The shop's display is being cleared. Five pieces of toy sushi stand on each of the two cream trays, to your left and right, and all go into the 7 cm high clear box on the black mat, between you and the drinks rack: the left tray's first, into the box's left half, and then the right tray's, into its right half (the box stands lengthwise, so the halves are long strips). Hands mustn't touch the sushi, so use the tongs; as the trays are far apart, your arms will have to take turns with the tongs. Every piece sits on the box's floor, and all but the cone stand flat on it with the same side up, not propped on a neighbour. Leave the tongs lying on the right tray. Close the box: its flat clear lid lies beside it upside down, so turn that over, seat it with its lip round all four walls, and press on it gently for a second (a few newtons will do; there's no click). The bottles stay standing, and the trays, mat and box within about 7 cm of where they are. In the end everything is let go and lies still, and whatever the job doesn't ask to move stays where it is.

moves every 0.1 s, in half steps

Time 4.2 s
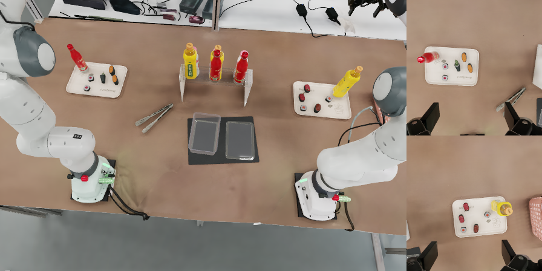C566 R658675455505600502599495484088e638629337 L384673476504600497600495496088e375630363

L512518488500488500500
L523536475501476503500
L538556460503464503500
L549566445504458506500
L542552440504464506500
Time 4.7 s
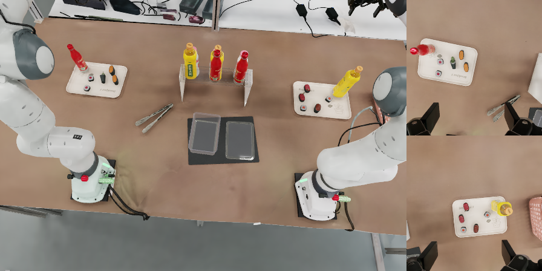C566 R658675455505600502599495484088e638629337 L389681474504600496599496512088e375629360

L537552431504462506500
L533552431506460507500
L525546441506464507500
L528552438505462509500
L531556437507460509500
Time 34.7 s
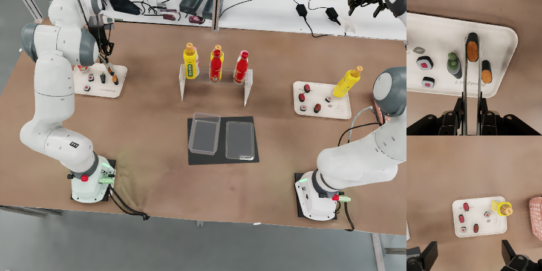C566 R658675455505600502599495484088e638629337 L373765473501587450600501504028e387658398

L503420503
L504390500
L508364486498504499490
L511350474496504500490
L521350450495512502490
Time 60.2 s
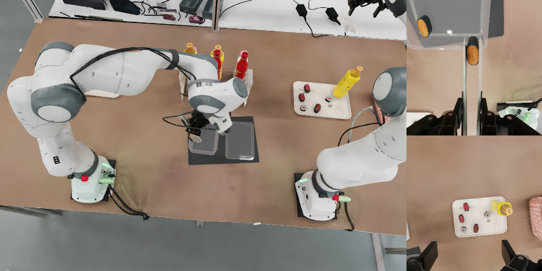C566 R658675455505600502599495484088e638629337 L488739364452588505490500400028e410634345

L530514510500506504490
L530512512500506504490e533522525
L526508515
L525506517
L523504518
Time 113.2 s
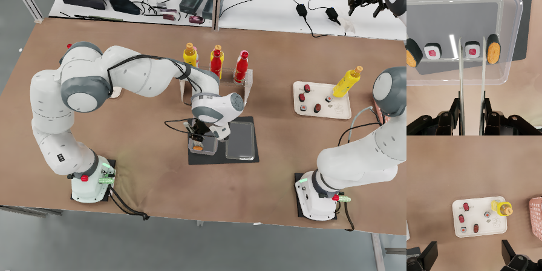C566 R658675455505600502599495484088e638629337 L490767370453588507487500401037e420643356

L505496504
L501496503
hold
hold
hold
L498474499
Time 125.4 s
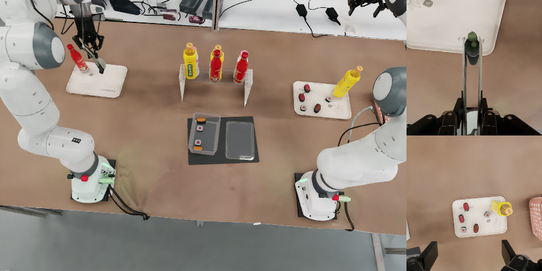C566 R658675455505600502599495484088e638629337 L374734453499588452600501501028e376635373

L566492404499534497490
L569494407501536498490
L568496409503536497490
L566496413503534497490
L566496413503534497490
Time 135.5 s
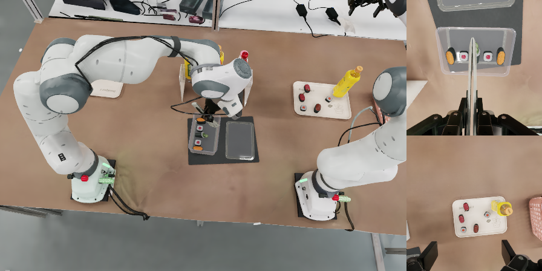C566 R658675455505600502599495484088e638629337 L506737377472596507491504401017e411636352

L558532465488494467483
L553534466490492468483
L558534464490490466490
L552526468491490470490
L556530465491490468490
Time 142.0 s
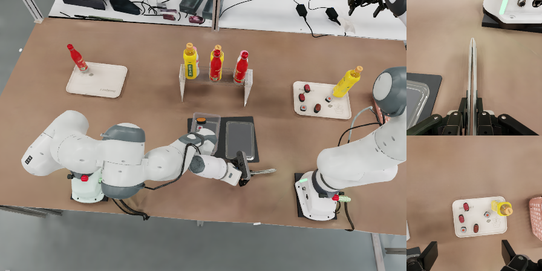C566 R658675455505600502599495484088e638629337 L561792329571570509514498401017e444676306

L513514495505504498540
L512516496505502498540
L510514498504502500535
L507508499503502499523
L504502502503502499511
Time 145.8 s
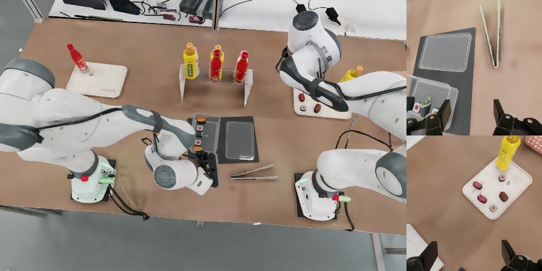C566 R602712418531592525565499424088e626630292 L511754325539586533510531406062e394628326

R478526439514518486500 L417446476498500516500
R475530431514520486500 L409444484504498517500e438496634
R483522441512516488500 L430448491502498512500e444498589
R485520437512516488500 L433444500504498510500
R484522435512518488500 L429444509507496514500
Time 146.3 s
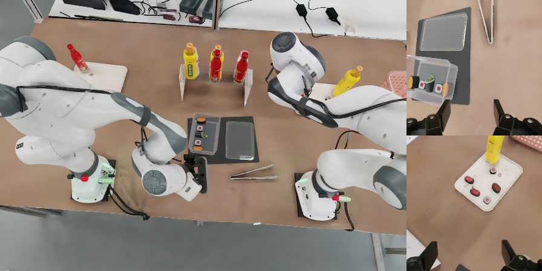C566 R595719409537589526558499419088e624631288 L497749320530589534506534406062e388627344

R479528426512520486500 L416440509510496517500
R484520439509516489500 L433444505507498514500e443502543
R483522437509516489500 L429440503505500513500e440502540
R483524432508516490500 L426438511507498514500
R478530424508518490500 L416436515511498515500
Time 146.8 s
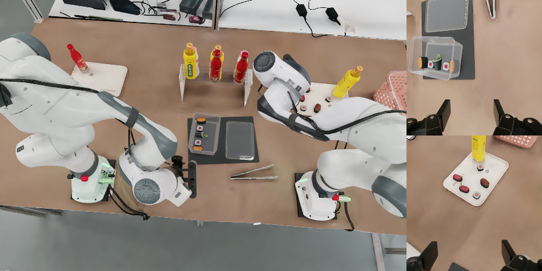C566 R589726397547585525549498413088e622632286 L481744318517590541502541409062e381627348

R479524435508514492500 L434440514509498510500
R476528432507516494500 L433440511508498512500e448506537
R476532427507516494500 L429438509508498512500e448506532
R471538419505518493500 L420436510511498515500
R476530434504514495500 L440442514510498508500
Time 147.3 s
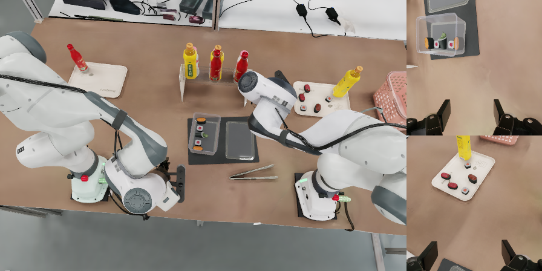C566 R584731386553581524542499409088e620633284 L469739317507589546497546411062e376627350

R474534433504514495500 L453446515507498505500
R471538429502516496500 L463450517505498504500
R466544421500518496500 L461452516505496504500
R470538436499514497500 L472456516e464504518
R467538434497514497500 L483460515e465504516
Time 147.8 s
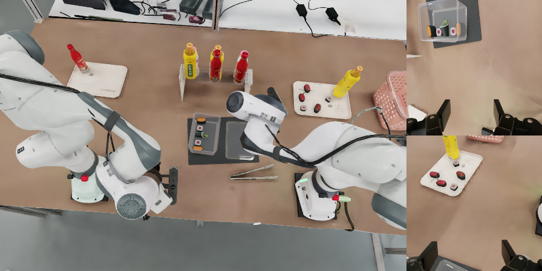C566 R579739373559578523535502406088e618634283 L460736316500587549494549413062e374627351

R461538432497516497500 L495462517
R456544423497518497500 L500466522
R459534437496514498500 L502468522
R458536435494514500474 L500468522
R457536432494516500475 L501470518
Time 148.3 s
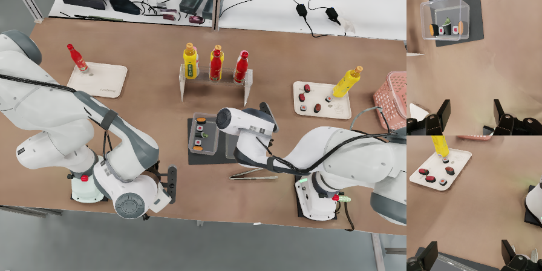C566 R574745363562575522531502405087e615634285 L459734317500587550495550413062e372627351

R459536433494516498475 L502476512
R455538427494516498489 L504486506
R451540421494516498500 L505496504
R456534430494516500500e459512511 L504504502
R456534428494514500500e452524485 L505506504
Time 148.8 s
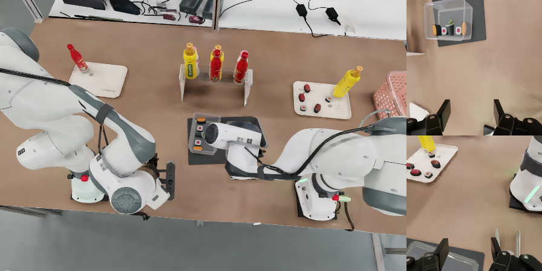C566 R567754349565574517524501403062e609634291 L459731318501587549496549413062e369628354

R456534428496514498500 L506506502
R460530436500512496500 L506504500
R462538441505512493500 L505504498
R465546444506512492500e432574409 L506502496
R466548451508510490500e433582401 L504502495
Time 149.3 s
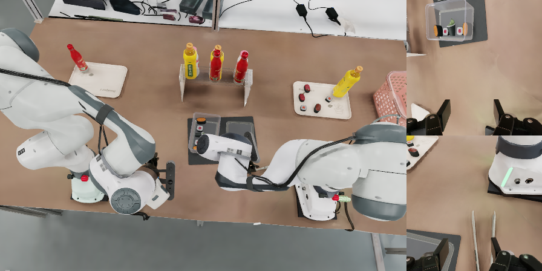C566 R561761336566575509518496402062e603637289 L459731319502587550496550413062e369628354

R473552465510508491500 L504504495
R477554477510504491500 L504504495
R483550484508502492500e448578422 L504504495
R483544489505502493500e456572434 L504504495
R484530496 L504502495
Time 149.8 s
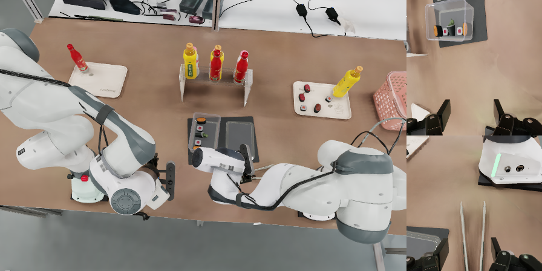C566 R559771328569572510514500401062e595647277 L459731319502587550496550413062e370628354

R487526501 L503502497
R488522502 L503500499
R491522501
R491522501e477544467 L503498499
R490524502e478546465 L503496499
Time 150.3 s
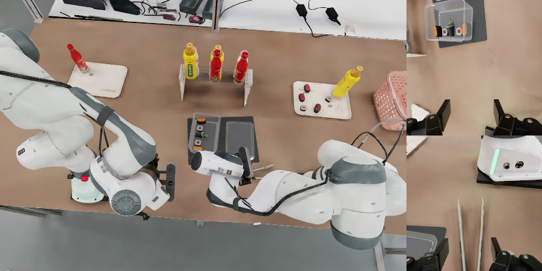C566 R559774327570571509513500401062e593651274 L459732318502587550495550414062e370628353

R490526504498500499500 L503496499
R491522507 L502496501
R489518506 L502498501
R486512507
R484510506
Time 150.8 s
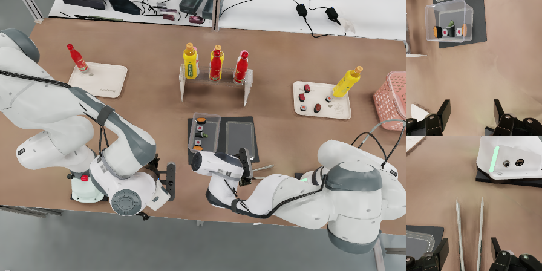C566 R560777327570571509513500401062e592654271 L459731318502587550496550413062e370628353

R484508506
R485508505
R489506506
R493504506
R498502504
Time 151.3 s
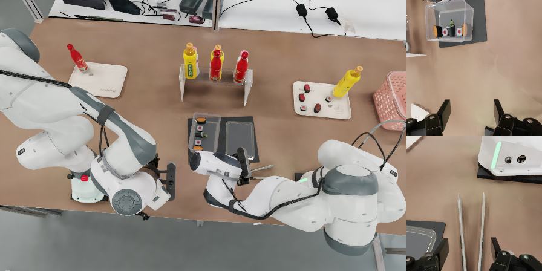C566 R558778328569571509513500401062e590656270 L459731318502587550496550413062e370628353

hold
R501498498
R502496496
R502496496
R502496496
R502496496
R502498496
R502498496
R502498496
R504514495
R509530495
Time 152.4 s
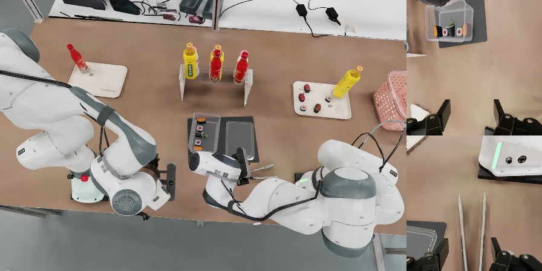C566 R558778328570571510514500401062e590657269 L459731318502587550496550413062e370628353

R512548496
R514560502
R514558508e482536482
R514554512e483538478
R513548516504496500500
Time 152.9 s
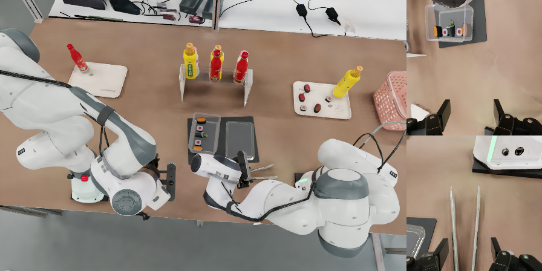C566 R559785325570571506512498401062e587660269 L459731318502587550496550413062e370628353

R513546516504494500500
R511540515504494500500
R511536515504496500500
R511534515
R511534515
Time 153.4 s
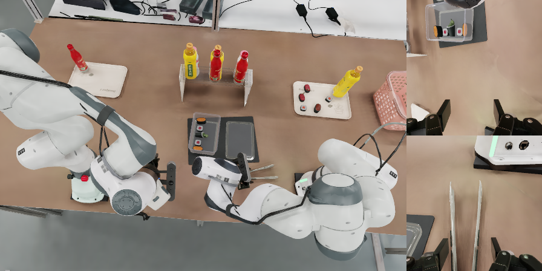C566 R560789326570571508513498401062e586663267 L459731318502587550496550413062e370628353

R509534515
R509528515
R507522514
R505518513
R505516513
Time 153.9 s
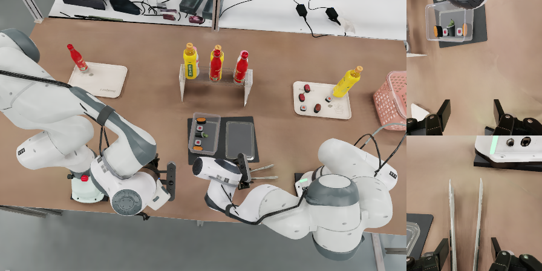C566 R561792326571570508513498401062e585664267 L459731318502587550496550414062e370628353

R506514511
R506514511
R505510509
R503506503
hold
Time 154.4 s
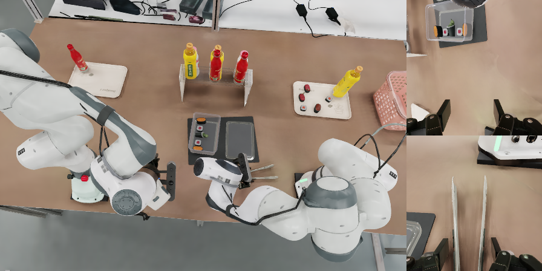C566 R562794328570570510514500401062e585666266 L459731318502587550496550414062e370628353

hold
R499496497
R499496497
R499496497
R499496497
R499496497
R499496497
R499496497
R499496497
R499496497499500502460
R499496497499500502460
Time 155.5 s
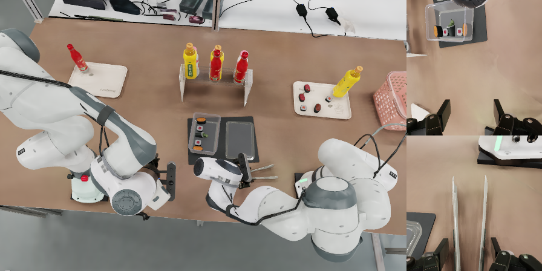C566 R562794328570570510514500401062e584666266 L459731318502587550496550414062e370628353

R499496497500500500460
R500498496500500500460
R502498496500500500467
R502500496500500500478
R502500496500500500484
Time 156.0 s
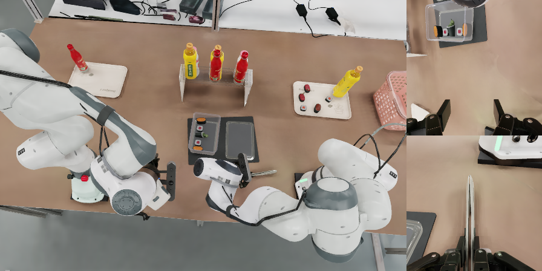C566 R561794328570571510515500401017e585666265 L459731318502587550496550414062e370628353

R503500499500500500484
R503500499500502500484
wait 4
R501476498
R501452498
R500420500
R503394499
R506378511501496498490
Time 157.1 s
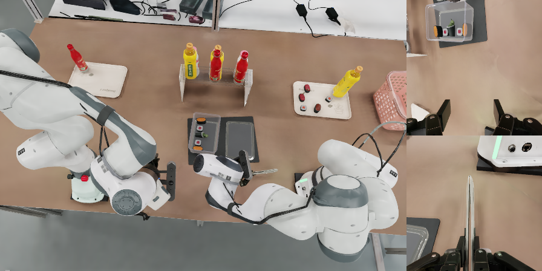C566 R561785328569572509513499401017e589661266 L459731318502587550496550414062e370628353

R510372522500494500490
R515394547500490504490e558436517
R519416569500486506490e549448518
R521440574500484504490
R520460588500480506490
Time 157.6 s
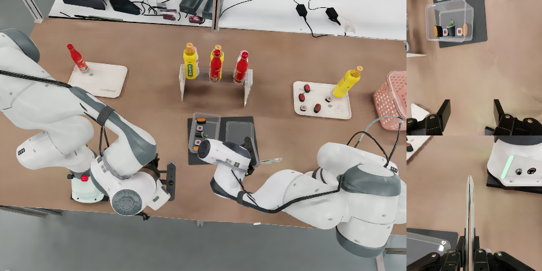C566 R562769336565576509517498401017e598651270 L459731318502587550496550414062e370628353

R516472598501478507490
R514476597501478507490
R513474599501478509490
R513472599500476511490
R509472593500478511490
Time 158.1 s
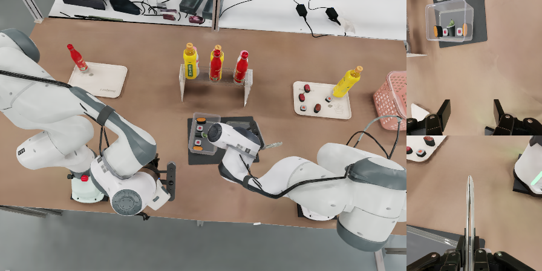C566 R566766353558580514526499403017e599647273 L459731318502587550496550414062e370628353

R511470593499476513490
R510470595497474512490
R508470590497472512490e518478520
R510468591496470514490e520474524
R511466593496468516490
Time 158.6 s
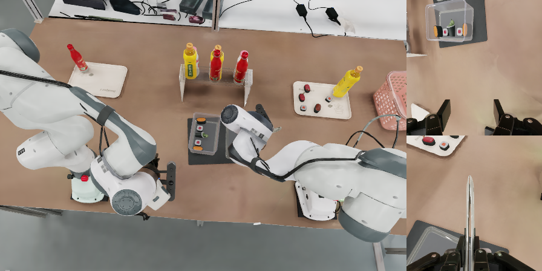C566 R569763369547587518538498407017e602643277 L459731318502587550496550414062e370628353

R511466589496470514490
R515464589494468515490
R517464589493466517490
R515464584493466517490
R521464585490466518490
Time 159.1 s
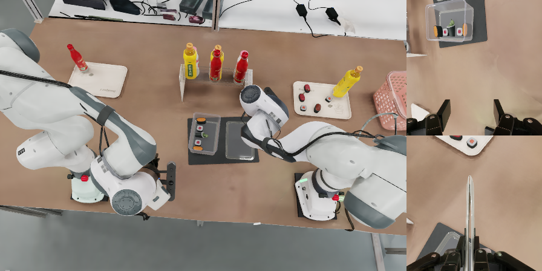C566 R574759384533593519553499415017e606638284 L459731318502587550496550414062e370628353

R525464586489464517490
R523466579491466516490
R527464581489466517490
R532462580489464517490
R529462577491468516490
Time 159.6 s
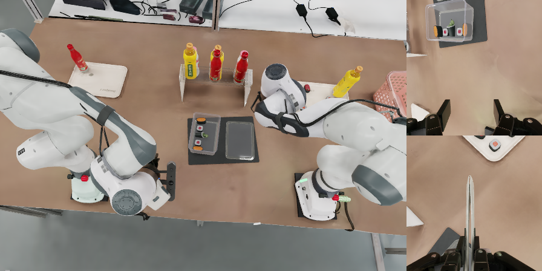C566 R582755397518598513567498426017e613632294 L459731318502587550496550414062e370628353

R535460577489466515490
R539460579489466515490
R535456577490468513490
R538452581490468513490
R542450580488466514490
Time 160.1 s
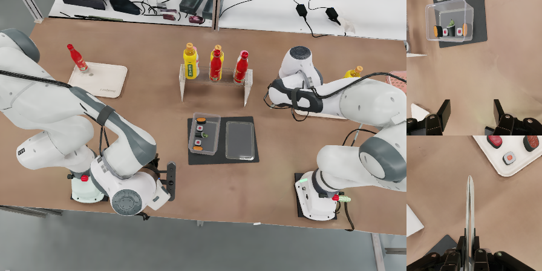C566 R592754405507600506578498437017e618629303 L459731318502587550496550414062e370628353

R546448577486468512490
R556448579485468511490
R563448583484468508490
R569448583484468506490
R578448584482468506490
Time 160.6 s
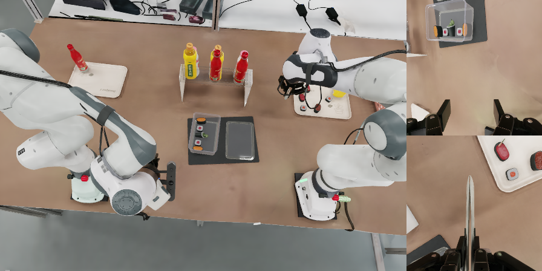C566 R603751413498600494588499452017e624627314 L459731318502587550496550414062e370628353

R582450584482468506490
R584450585483468504490
R588450586483468504490
R588450586481468503490
R590448585481468503490
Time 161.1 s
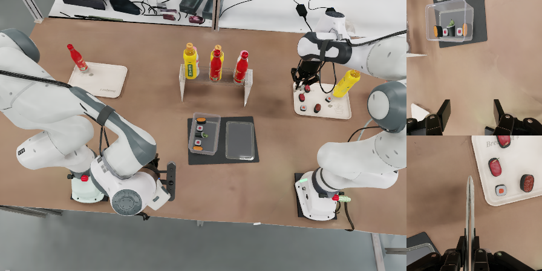C566 R618748422495598479595498469017e631627329 L459731318502587550496550414062e370628353

R593450588482468501521
R595452589484468502521
R598454588484470502521
R598460588482470501513
R600466589482470501500
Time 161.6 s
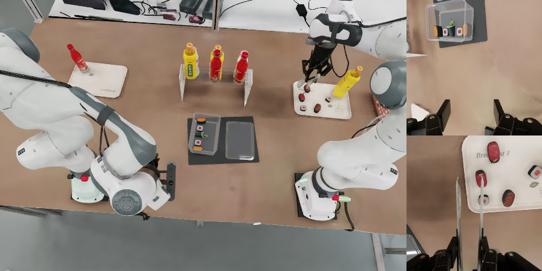C566 R635747431497593463599499488038e641633348 L459731318502587550496550414062e370628353

R600470589482470501500
R574470576489478500500
R566480571493480501500
R561484562496482500500
R561482558496482498500
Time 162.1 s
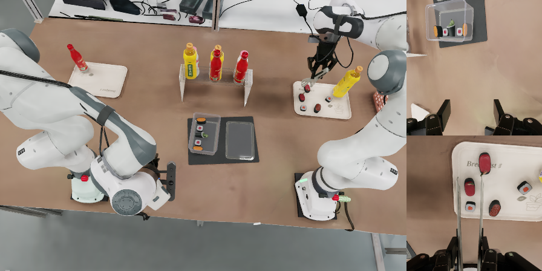C566 R645751439499588453600502501038e648642362 L459731318502587550496550414062e370628353

R558478552497486497500e509534541
R551474549500488496500e504528532
R544472544502490494500
R533470540503492493500
R529470536505492493500
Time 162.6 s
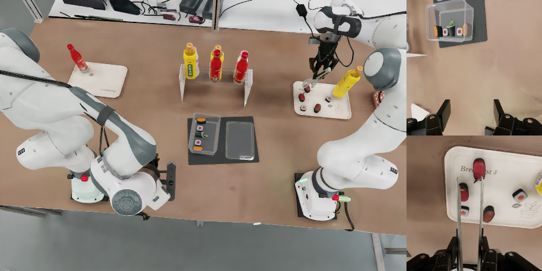C566 R649756442499586449600504504038e650648368 L459731318502587550496550414062e370628353

R529470534505492493500
R530470532505492493500
R531472535505494493500
R531468535506494492500
R529464536508494492500
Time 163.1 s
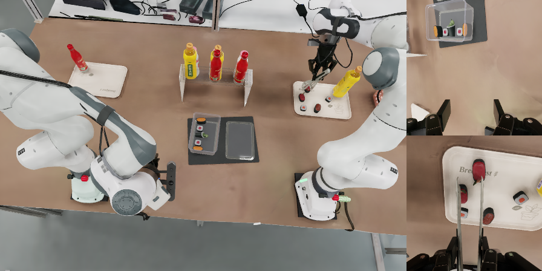C566 R649758442499585448600504505038e650649369 L459731318502587550496550414062e370628353

R529460536508494492500
R527456535508494492500
R527454533508494492500
R527454533508494492500
R522458526507496494500
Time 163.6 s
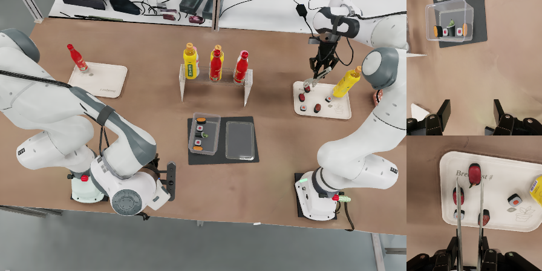C566 R651756445502586450600502507038e650650370 L459731318502587550496550414062e370628353

R515468517
R507482505
R503492497
R499498493
R499500493
R499500493
R499500493
R500500494
R500500494
R500500494
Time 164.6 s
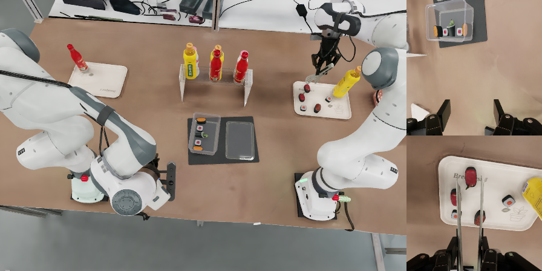C566 R653753447503587451600501508038e650650370 L459731318502587550496550414062e370628353

R500500496
hold
hold
hold
hold
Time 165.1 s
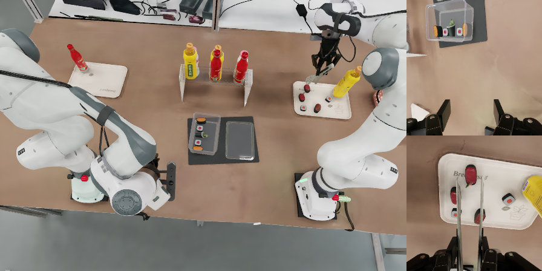C566 R653753446504587450600500508038e650649369 L459731318502587550496550414062e370628353

R501502503
hold
hold
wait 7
R497514501
R497526501502500501500
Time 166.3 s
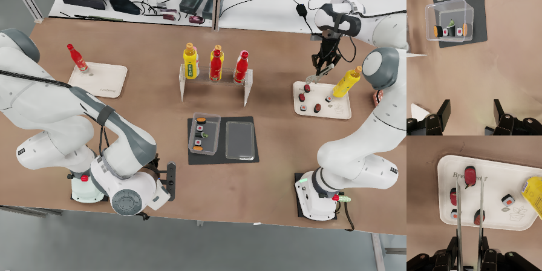C566 R653754446504587451600500508038e650649369 L459731318502587550496550414062e370628353

R497538501504498502500
R499546502
R501546503
R501544503
R502542505
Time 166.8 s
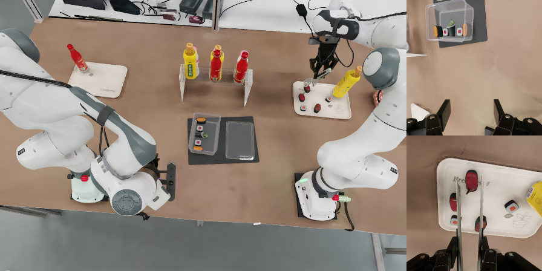C566 R652760446503588453600501509038e650649369 L459731318502587550496550414062e370628353

R503542508
R503542508
R503542508
R503534508
R502526510
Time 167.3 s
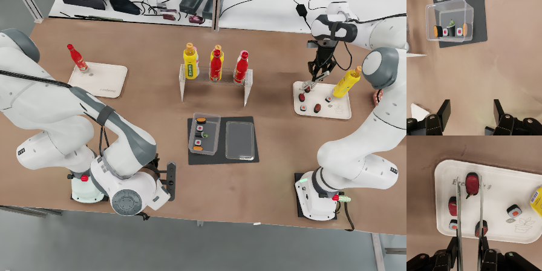C566 R652765445503588453600501509038e651650370 L459731318502587550496550414062e370628353

R504518510
R504514510
R504512510
R504512510
R502512510501502498462
R502510512500502500462
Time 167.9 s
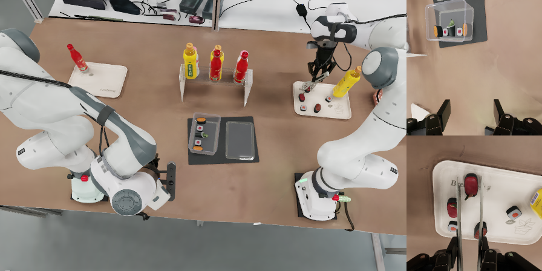C566 R653766445504588453600501510037e651651371 L459731318502587550496550414062e370628353

R500506511500502500463
R499502508500502500471
R498502504498500499471
R497502501498500499471
hold
